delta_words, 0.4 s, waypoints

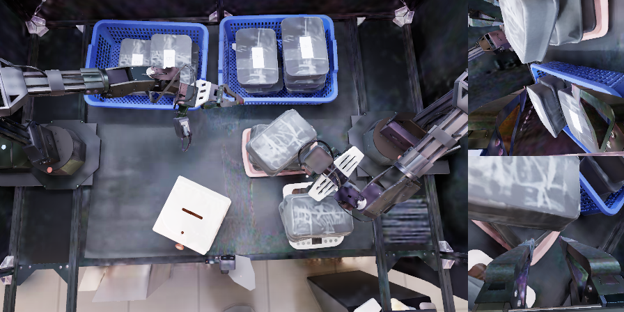R 214 813 168, -26 72 65, 65 -36 67, 30. L 5 778 297, 85 51 -10, -47 84 27, 59. Camera 952, 1 98 20, 100 -1 0

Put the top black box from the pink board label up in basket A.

R right 0 tipaway 0 close 1 L left 29 down 32 near 48 tipnear 31 ccw 7 tipright 13 open 1
